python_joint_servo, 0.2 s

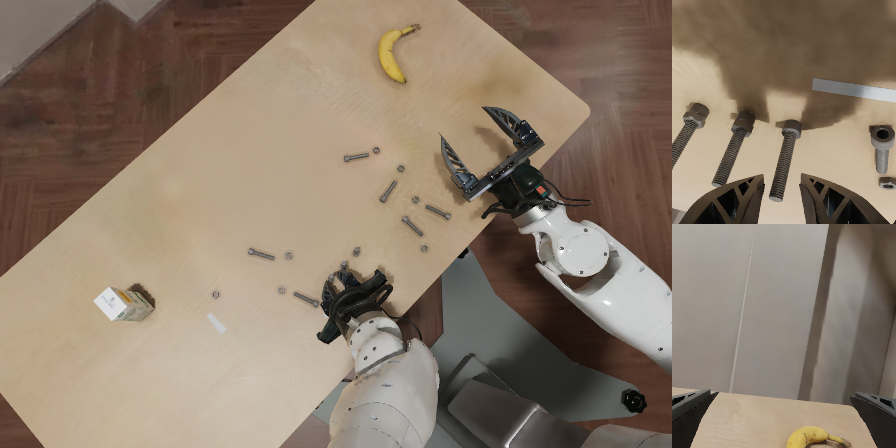R joints -105 -86 90 -105 -7 -5 -8, 504 -234 182, 99 -9 11, -10 -98 16, 79. L joints -14 -78 65 -102 14 34 -17, 490 85 51, 65 -12 -75, -6 98 -21, 20. Camera 409 138 892, 17 -15 -97, -69 -73 -1
right.servo_j([-1.831, -1.508, 1.569, -1.836, -0.118, -0.086, -0.147])
right.gripper.move(0.079)
left.servo_j([-0.249, -1.356, 1.142, -1.788, 0.242, 0.590, -0.302])
left.gripper.move(0.020)

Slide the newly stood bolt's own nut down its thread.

left.servo_j([-0.331, -1.242, 1.109, -1.826, 0.174, 0.529, -0.286])
left.gripper.move(0.021)
